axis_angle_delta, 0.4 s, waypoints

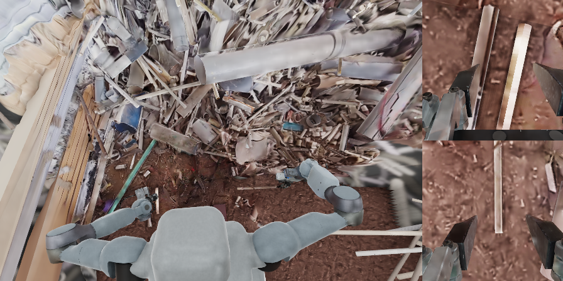R 338 -461 115, 1 34 -94, 100 -3 0, 50. L 327 324 77, 37 8 -93, 28 -96 3, 53. Camera 33 -49 1522, 41 -2 -91, -8 -100 -1

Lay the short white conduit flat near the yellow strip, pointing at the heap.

right position: 0.0 0.0 0.0; rotation: -0.65 -0.30 -0.69 0.1; gripper: 5.0
left position: 7.9 7.7 1.2; rotation: -0.10 -0.22 0.97 26.9; gripper: 5.4
